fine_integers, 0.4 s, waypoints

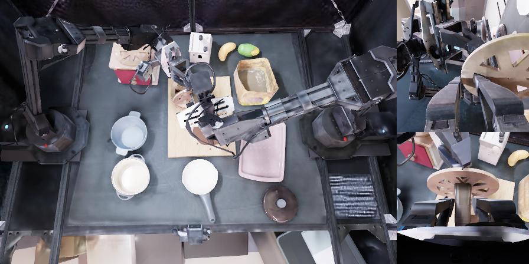R 42 -13 175, 69 24 -68, 32 -95 -1, 24. L 84 1 201, -85 -52 0, -1 0 -100, 16. Camera -282 -15 874, 32 0 -95, -2 -100 -1
4231,-1278,17524,-27268,-4442,-11815,2396,8426,86,20104,-8902,-16001,16030,1572

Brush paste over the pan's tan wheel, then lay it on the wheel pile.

4465,-1736,18115,-27164,-4392,-11861,0,8174,60,20141,-8924,-15964,15988,0
